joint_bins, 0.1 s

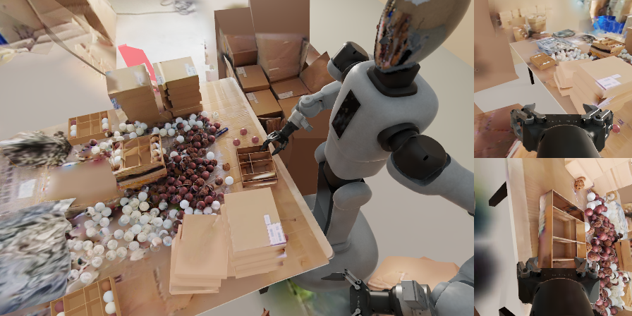R joints -128 68 43 126 -61 12 -20, 244 -248 41, 71 27 -65, 68 -1 74, 78. L joints 143 -53 -114 -122 -52 35 51, 297 462 334, 75 -29 -59, -37 -93 -2, 102. Camera 528 584 1138, -10 -60 -80, -99 17 -1

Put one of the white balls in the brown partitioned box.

127 128 129 131 128 126 124 195 128 128 128 128 128 128 128 255
